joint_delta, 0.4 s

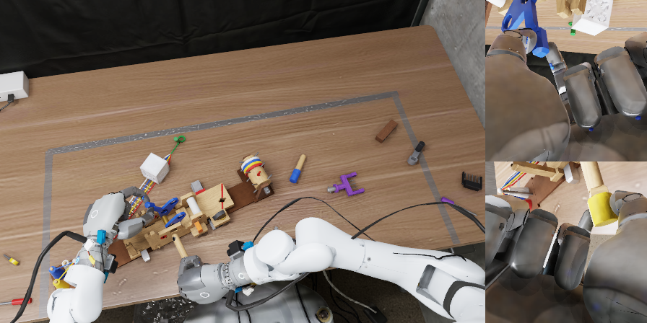R joints -28 -34 -59 -127 -119 55 0, 334 145 76, 72 27 -64, 32 -95 -4, 21, tips -60 -148 231, -57 -177 232, -30 -145 134, -9 -147 131, 10 -153 122. L joints 81 31 -9 -117 29 -5 -16, 487 216 139, 27 -59 -76, 94 33 8, 11, tips -57 157 220, -57 178 222, -30 153 127, -9 155 123, 10 161 115. Camera 47 80 1131, 46 -9 -88, -19 -98 0

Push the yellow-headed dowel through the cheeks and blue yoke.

R500500500500500500500479t500500500m500500500r500500500 L496499508520505487513489t500500500i500500500r500500500
